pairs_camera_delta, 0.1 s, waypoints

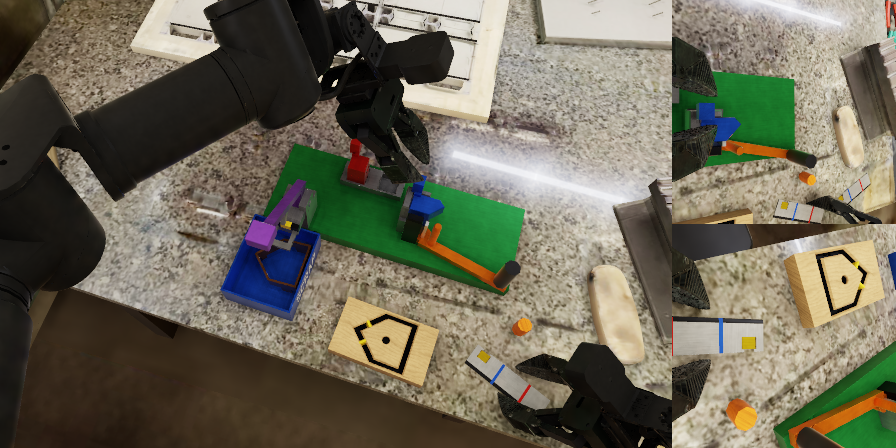R 256 232 755, -45 1 89, 65 -69 33, 48. L 119 -79 740, 54 51 66, -33 86 -40, 28. Camera 796, 0 -43 -90

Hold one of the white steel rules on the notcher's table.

R: position x=+1 y=+1 z=+6 rotation rx=-0.1 ry=+0.1 rz=+0.2 grip=-1 | L: position x=+0 y=+0 z=-1 rotation rx=-0.2 ry=-0.1 rz=-0.1 grip=+1
